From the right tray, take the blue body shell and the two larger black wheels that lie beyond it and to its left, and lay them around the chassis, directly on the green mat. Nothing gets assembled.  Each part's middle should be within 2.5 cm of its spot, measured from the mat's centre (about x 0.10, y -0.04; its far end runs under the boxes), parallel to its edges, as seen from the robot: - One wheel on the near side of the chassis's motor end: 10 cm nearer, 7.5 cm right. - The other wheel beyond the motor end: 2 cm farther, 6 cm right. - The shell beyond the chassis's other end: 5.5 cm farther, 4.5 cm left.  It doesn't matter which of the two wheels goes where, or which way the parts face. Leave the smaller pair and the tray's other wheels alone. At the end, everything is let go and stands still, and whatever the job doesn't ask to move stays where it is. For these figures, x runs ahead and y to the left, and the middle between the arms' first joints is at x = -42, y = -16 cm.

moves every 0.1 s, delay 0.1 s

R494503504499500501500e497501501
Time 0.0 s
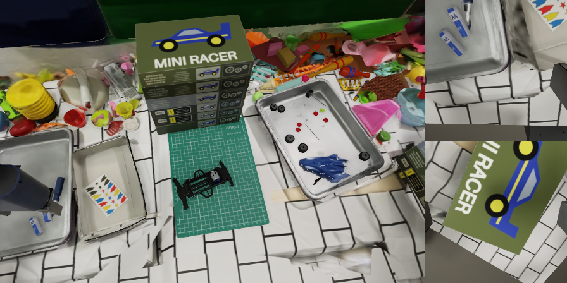C563 R647573279496598521578490561090e697567255 L417627273499600499600501500090e413613219

R476508515498501504500e489504505 L496499501
R452518527497503508500e478509510 L496498501
R432530537495505509500e469513513 L498499501
R418543543494506509500e461514515 L498499501
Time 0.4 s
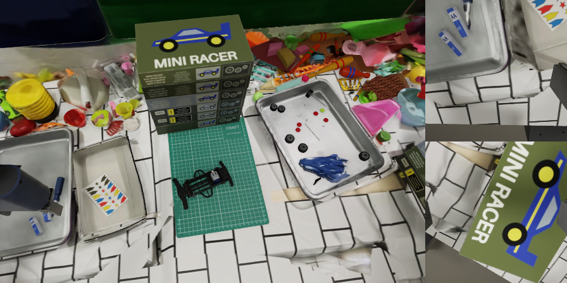C563 R633580286491598517581498559090e691570257 L417627273499600499600501500090e413613219

R411554545496507507500e456515514 L497499500
R410564544498507504500e452515512
R414571540500507502500e450514510
R423572535502506499500e452512507
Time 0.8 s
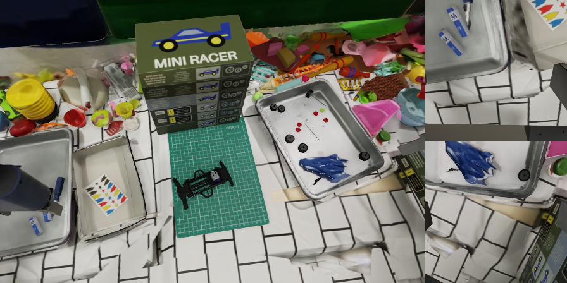C563 R596606304484598513587508550090e673577262 L417627273499600499600501500090e413613219

R436568530505505497500e456509506
R449557525506503497500e464506503
R465543518506501498500e473504502
R480524512504501499500e484502501
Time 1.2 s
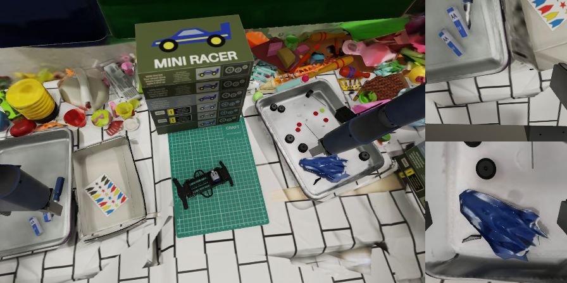C563 R569635315488597522589501545090e656581263 L417627273499600499600501500090e413613219

R492506506e493500501
R498498504
R500497503
R501497503
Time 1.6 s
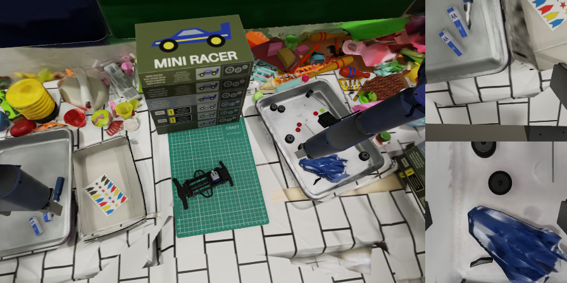C563 R567638315489597522590500545090e653582263 L417627273499600499600501500090e413613219

R501497503
R500498502
hold
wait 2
R499505504500500500460
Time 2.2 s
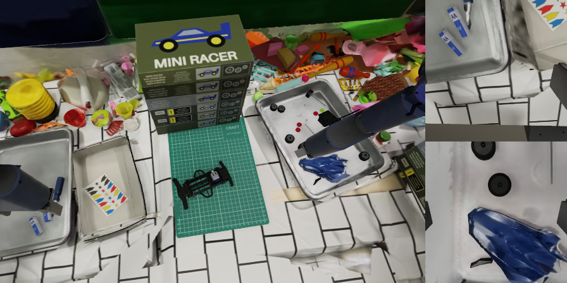C563 R567637316489597523590500544090e653582263 L417627273499600499600501500090e413613219

R499509507500500500460
R498511507500500500468e490513492
R498512507500500500485e487515490
R498512505500500500494
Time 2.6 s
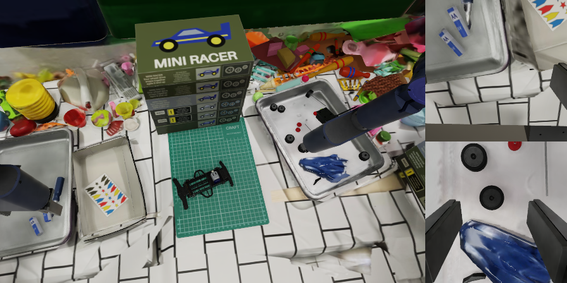C563 R567640319489597523590500544044e651584262 L417627273499600499600501500090e413613219

R499511504
R499512504
R499514504e490513490
R499514503e488514489
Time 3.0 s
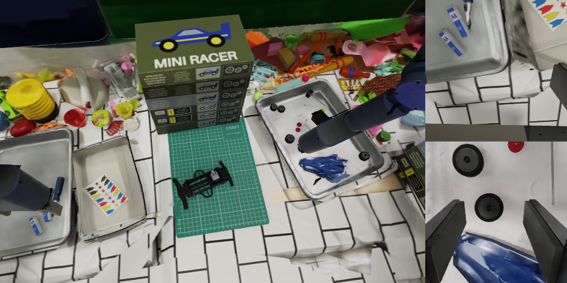C563 R567645322489597524590500544041e649586260 L417627273499600499600501500090e413613219

R498512500
R499508500
R500503500500500500476
R500501500500500500476e497503497
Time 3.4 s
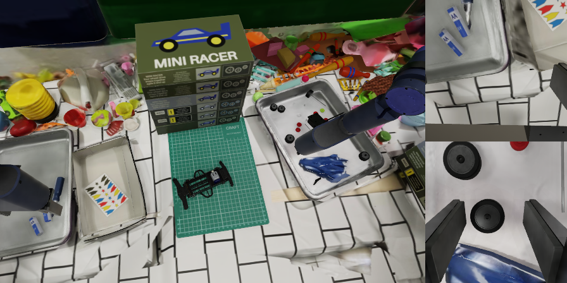C563 R566649322489597523590500544025e646590257 L417627273499600499600501500090e413613219

R500500500500500500491e497503497
R500501499500500500492
R500500499500500500492
hold
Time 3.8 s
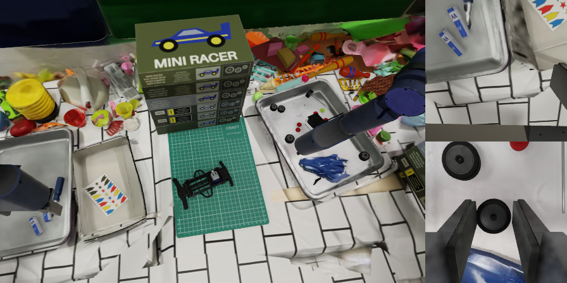C563 R566650322489597524590500543025e646590257 L417627273499600499600501500090e413613219

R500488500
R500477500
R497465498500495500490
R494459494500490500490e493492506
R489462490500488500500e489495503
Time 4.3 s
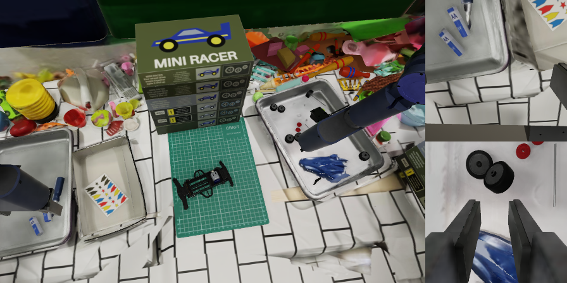C563 R565636321487597522586500550017e644587259 L417627273499600499600501500090e413613219

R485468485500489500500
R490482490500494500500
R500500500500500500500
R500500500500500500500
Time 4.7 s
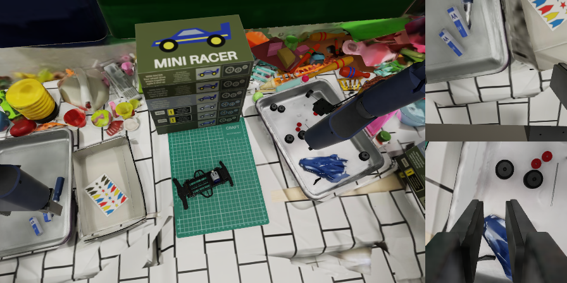C563 R561628317485597521581500558015e642585260 L417627273499600499600501500090e413613219

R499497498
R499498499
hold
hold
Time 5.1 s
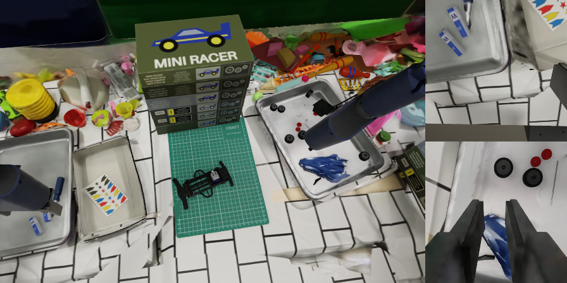C563 R562629317486597521581500558015e643585261 L417627273499600499600501500090e413613219

R500502501500498500500e502499501
R501507504500491499500e506495504
R503513509499484499500e512490508
R508517514499481499500e517486510
R512517518499480500500e520484511
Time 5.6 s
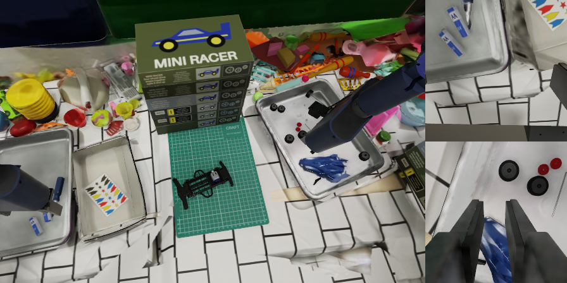C563 R561632319483597517569499572015e645583262 L417627273499600499600501500090e413613219

R516515521500481500500e521483511
R517512522501484501500e519484509
R515508519501488502500e516487507
R511505512500493501500e510491504
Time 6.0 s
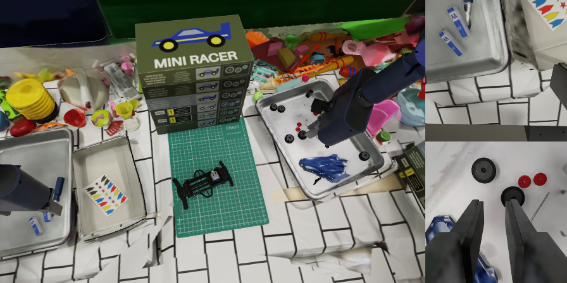C563 R567639327478597512547500588015e653577266 L417627273499600499600501500090e413613219

R505502505e503496502
hold
hold
hold
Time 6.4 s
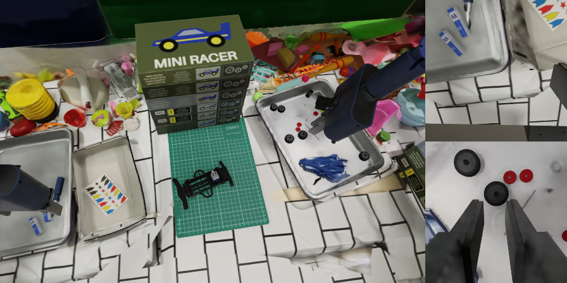C563 R570639329477597511544500590015e655575267 L417627273499600499600501500090e413613219

hold
R498504501500500500525
R497507502500500500525
R497508502500500500509
R496508502e487515491
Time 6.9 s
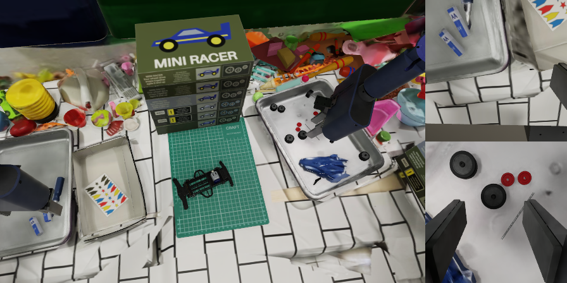C563 R569641330477597511544500590040e654576267 L417627273499600499600501500090e413613219

R497508501e485518490
R497508499
R498506500
R499505500
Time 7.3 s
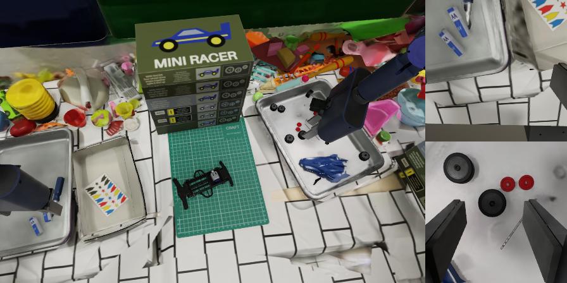C563 R568644331477597511544500590040e650580265 L417627273499600499600501500090e413613219

R499505500e491510493
R499505501e490512492
R498505499
R499503500
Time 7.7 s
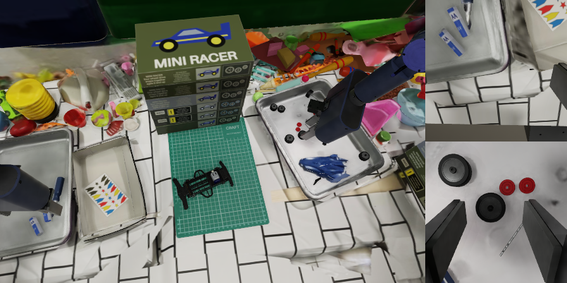C563 R568646331477597511544500590040e647583263 L417627273499600499600501500090e413613219

R499503500
R499503500e493507494
R499503500e492509493
R499504499
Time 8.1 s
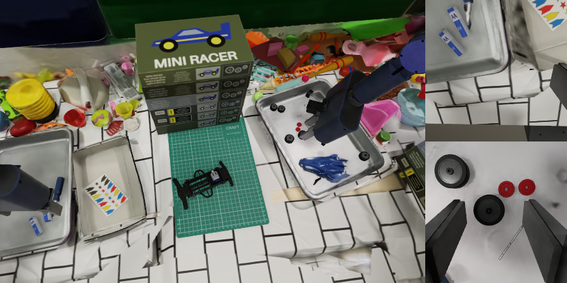C563 R567647332477597512544500590040e646584262 L417627273499600499600501500090e413613219

R500503499
R500502500
R499502500
R499502500e493506495
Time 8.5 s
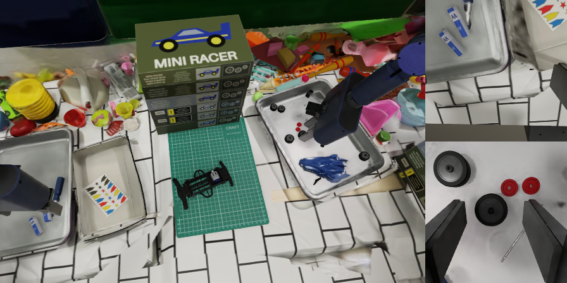C563 R567648331477597511544500590040e644586260 L417627273499600499600501500090e413613219

R500502500e492507494
R499503499
R499503499
R500502500
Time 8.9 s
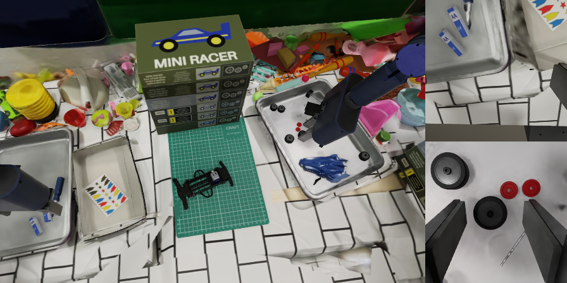C563 R567649332477597511544500590040e643587259 L417627273499600499600501500090e413613219

R500502500
Re494505495
R500501500500500500476e494505495
R499501499500500500476
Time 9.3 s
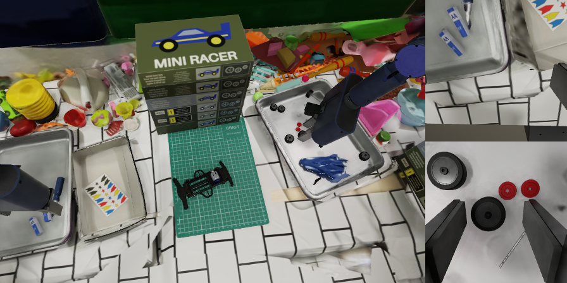C563 R567649332477597512544500590032e642588258 L417627273499600499600501500090e413613219

R500500499500500500492
R501500500500500500492
R500501500500500500492
hold
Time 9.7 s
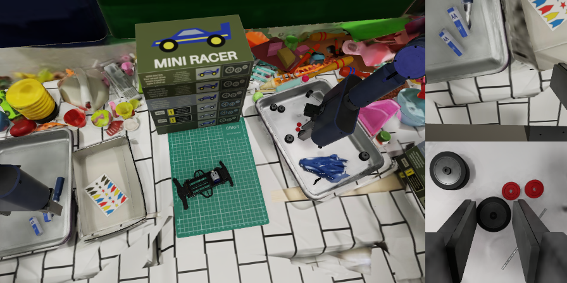C563 R567650331477597511544500590025e641588258 L417627273499600499600501500090e413613219

hold
hold
hold
R500488500
R500476500
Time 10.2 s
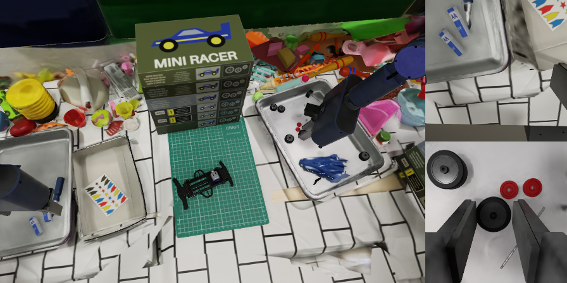C563 R567649331477597511544500590025e641588258 L417627273499600499600501500090e413613219

R497465497500499500490
R495459494500498500490
R491462489500497500490
R488468485500497500490e488498500
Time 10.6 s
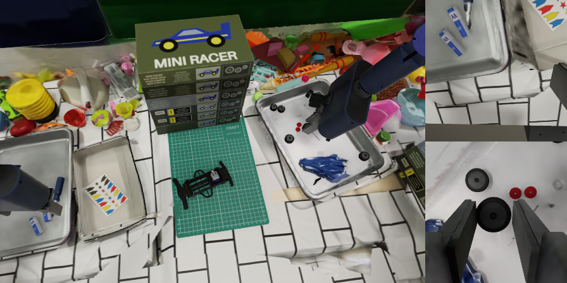C563 R564633328477597510541500591025e640585261 L417627273499600499600501500090e413613219

R492483491e490502497
R496495497
hold
hold
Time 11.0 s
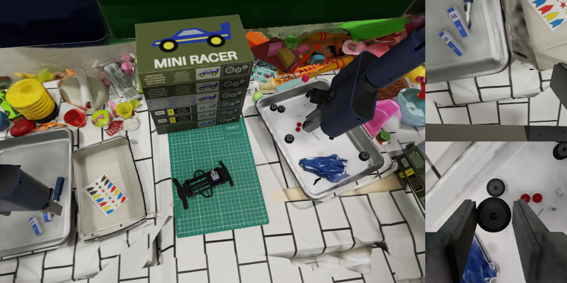C563 R562628326476597510540500592025e637584261 L417627273499600499600501500090e413613219

hold
R494501496501499500490e500501499
R478502486502499500490e498501499
R458505470503499501490e495501500
R446510454503497501490e493500500
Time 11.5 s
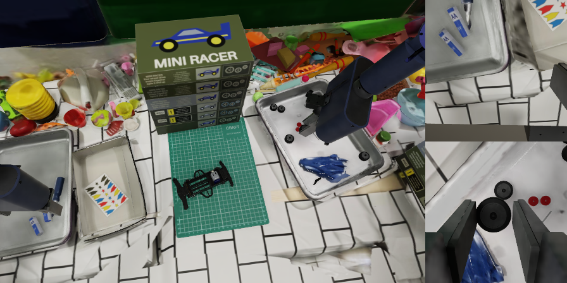C563 R557630322477597512540499592025e637584261 L417627273499600499600501500090e413613219

R443517439501495500490e491499501
R448523430499495500490e490498501
R459525429498496499490e492499501
R474523440498496499490e494499501
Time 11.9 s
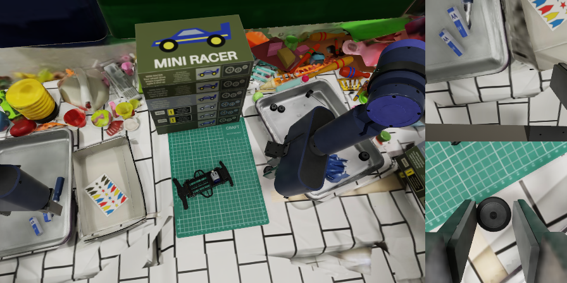C563 R534639292476597510535499594025e634584261 L417627273499600499600501500090e413613219

R486515461499497499490e497499501
R495506485e499499500
R499501498
hold
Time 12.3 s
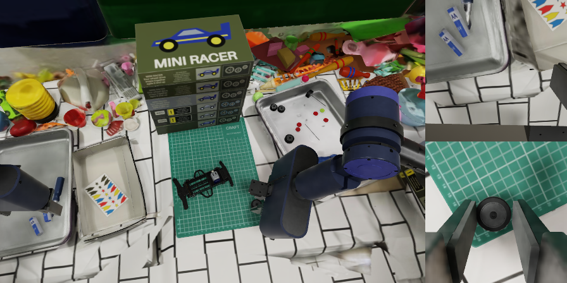C563 R529642281476597508532500595025e632584261 L417627273499600499600501500090e413613219

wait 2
R498505502
R497510505
R498509505e493515487
R499510503e492520483
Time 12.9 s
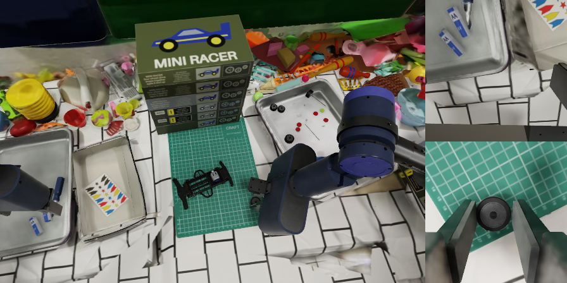C563 R529644283476597509533499595025e632585260 L417627273499600499600501500090e413613219

R498514501
R499509501
R499505500e495512488
R500506500e494514486
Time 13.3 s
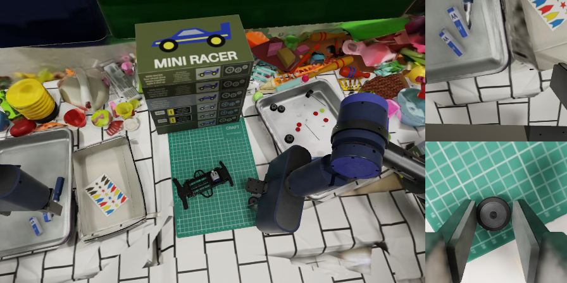C563 R529648285476597509532499595025e630590255 L417627273499600499600501500090e413613219

R500505498499500500514
R500501499499500500512
hold
hold
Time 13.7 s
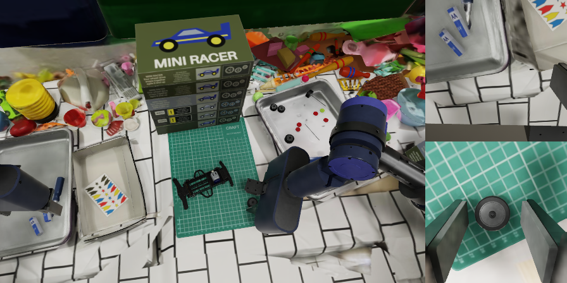C563 R529650284476597509533500595036e628592253 L417627273499600499600501500090e413613219

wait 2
R500488500
R500476500
R502465504500499501500
R504460507500498501500e494492505
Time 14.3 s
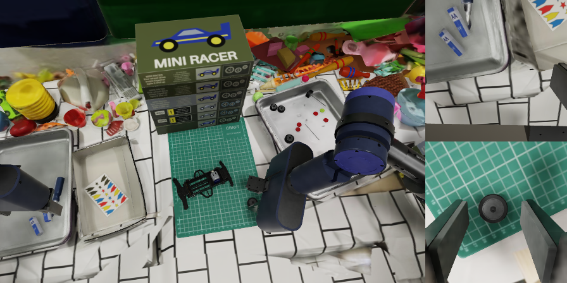C563 R529643284476597508532500595037e628591254 L417627273499600499600501500090e413613219

R508462512501498500500e494493503
R512468517500498500500
R507483510
R502494503
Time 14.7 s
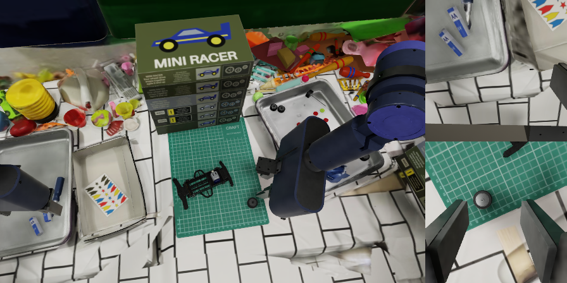C563 R531629289475597507529500596036e626587257 L417627273499600499600501500090e413613219

hold
hold
hold
R506505510500499499500e506497504
R523516536499497499500e519490512
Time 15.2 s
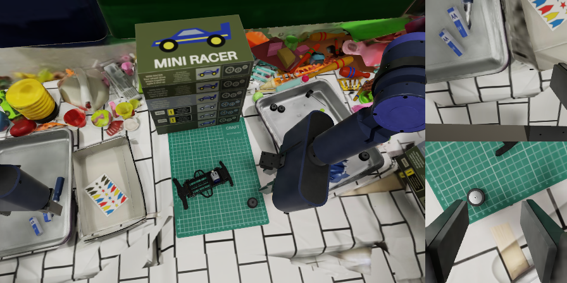C563 R532629290476597506528501596036e630585259 L417627273499600499600501500090e413613219

R545525565499496499500e535482520
R563525583500498499500e543476522
R566517582501500501500e540476519
R549508557e528484511
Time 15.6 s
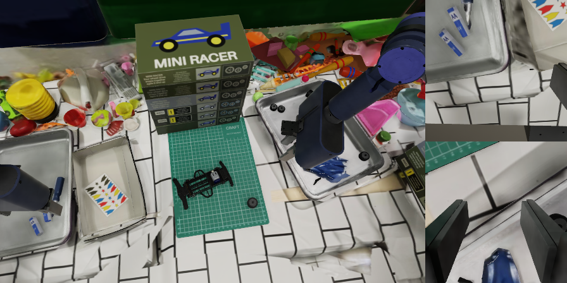C563 R551638316476597505523501597036e639579265 L417627273499600499600501500090e413613219

R522502524e512493504
R503500504
hold
hold
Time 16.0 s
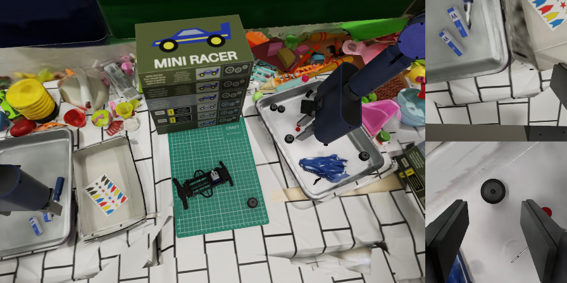C563 R561640327476597505524501597036e645575267 L417627273499600499600501500090e413613219

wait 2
R497505500
R495510501
R493512501
R494511500e487513491
R496512500e487516489
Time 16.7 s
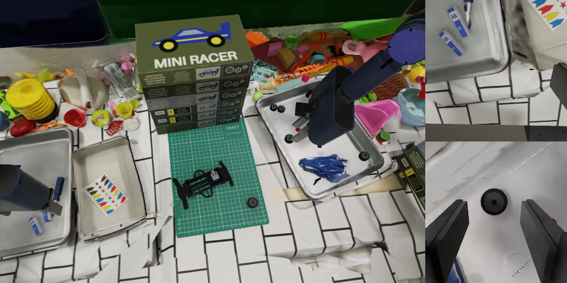C563 R558643328475597506524500597036e643577267 L417627273499600499600501500090e413613219

R496514499
R497514499
R498510500
R499507500e494509493
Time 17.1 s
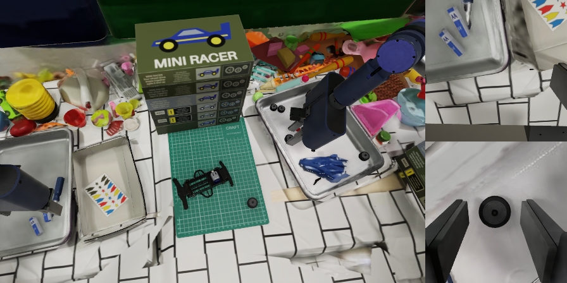C563 R557648328475597506524501597036e639581263 L417627273499600499600501500090e413613219

R499506500e493510492
R499504498500500500480
R500501499500500500480
R501500500500501500492
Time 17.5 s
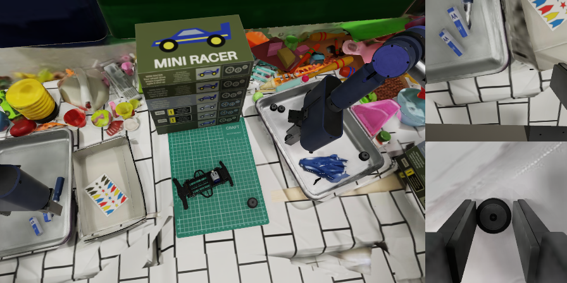C563 R557650328475597506524500597025e637583262 L417627273499600499600501500090e413613219

R500500500500500500492
R500501500500500500492
R500488500
R500476500
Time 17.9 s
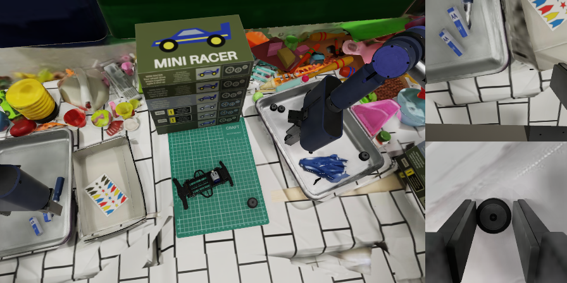C563 R557649327476597506524500597025e637582262 L417627273499600499600501500090e413613219

R495465499500499500490
R492460498500498500490
R485462495501498501490e484493502
R481467493501498500490e478495499
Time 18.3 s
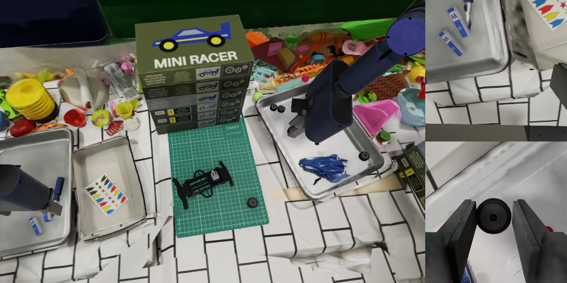C563 R555635327476597506523500597025e636578265 L417627273499600499600501500090e413613219

R487483494
R496495499
hold
hold
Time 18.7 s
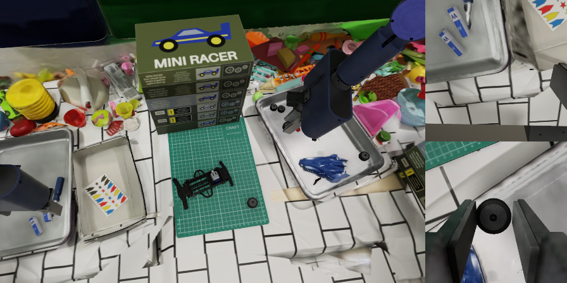C563 R549628325475597506521500598025e627577264 L417627273499600499600501500090e413613219

R480509493499499501490e488500498
R440528478499496501490e460498492
R413541465500495500490e440497485
R428532468501496499490e449496486
R468513484e477497493
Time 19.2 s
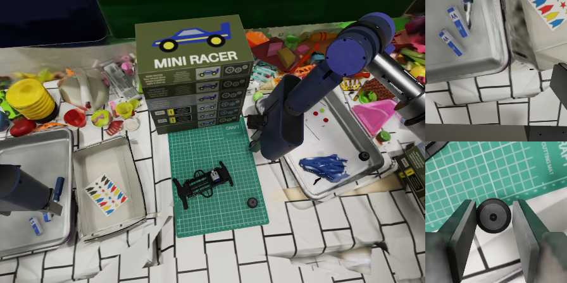C563 R522642313475597504515500599025e616577261 L417627273499600499600501500090e413613219

R493503496
hold
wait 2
R499506500
R499511499
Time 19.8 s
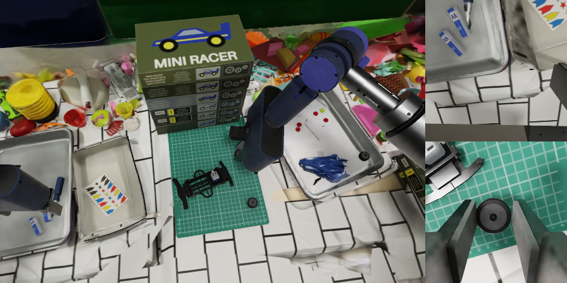C563 R521643312475597504515500599025e611576259 L417627273499600499600501500090e413613219

R500509498
R500509498
R499512499e494509491
R500509499e493508491
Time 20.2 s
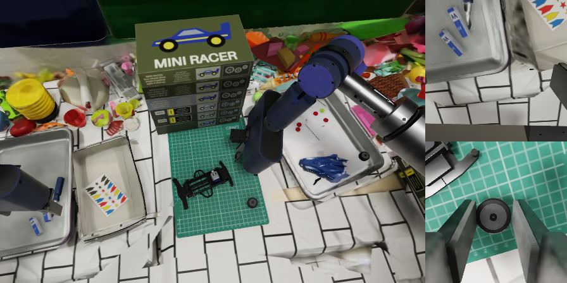C563 R522648313475597505516499599025e611578258 L417627273499600499600501500090e413613219

R499506498
R499505500
R499503500500499500514
R500501500500499500512
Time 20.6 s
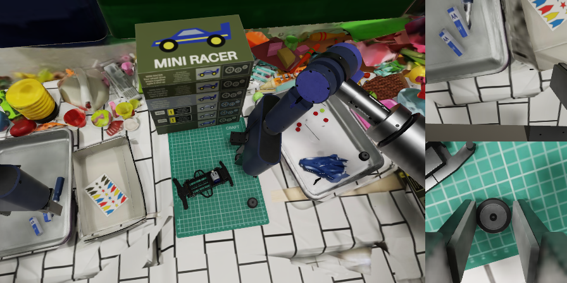C563 R522650313475597504516500599032e610580256 L417627273499600499600501500090e413613219

hold
hold
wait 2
R500488500
R500476500
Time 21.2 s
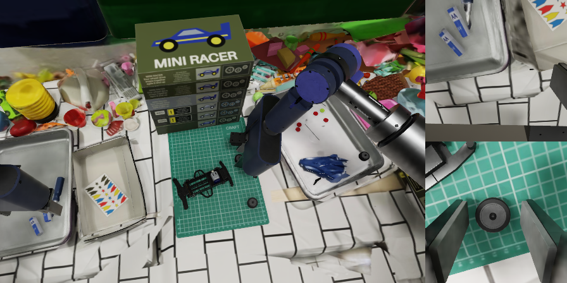C563 R522649312476597504515500599036e610580256 L417627273499600499600501500090e413613219

R503465500500502501500e501498502
R508460499500504501500e503499501
R516464499500504500536
R520468499500503500536
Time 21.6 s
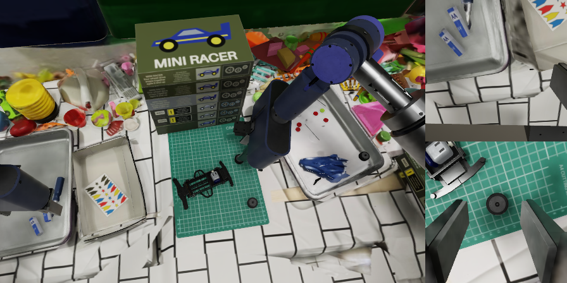C563 R523635312475597505518500598045e611579257 L417627273499600499600501500090e413613219

R513483500500502500518
R504496500e499502498
Re497502497
hold
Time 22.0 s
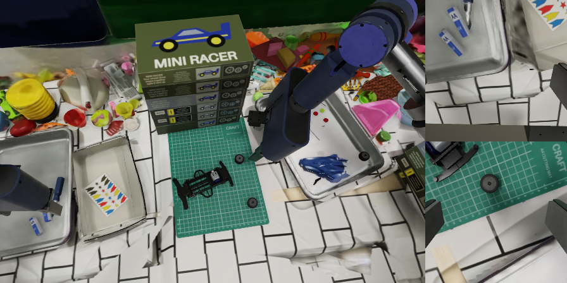C563 R529629313475597506521499598072e614579258 L417627273499600499600501500090e413613219

hold
hold
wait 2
R503498505501501501500e505500502
R511496517504502503500e521502507
